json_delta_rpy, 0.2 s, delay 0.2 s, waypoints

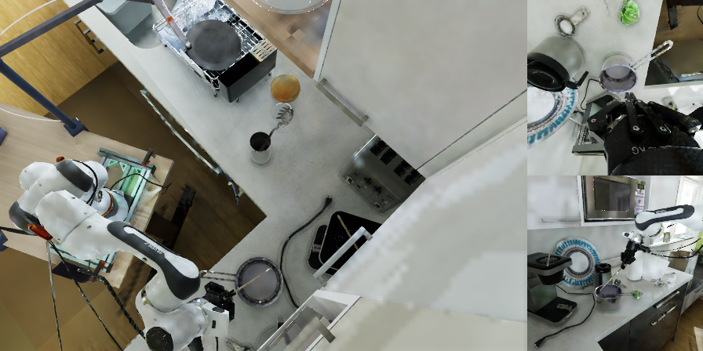R 636 -131 257, 28 38 -88, -81 59 0, 6. Camera 717 -60 1450, -9 26 -96, 94 33 0

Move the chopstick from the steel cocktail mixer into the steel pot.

{"arm": {"position": {"x": 4.7, "y": -14.8, "z": -8.0}, "rotation": {"roll": 0.4, "pitch": -0.3, "yaw": -0.3}, "grip": 0.00}}
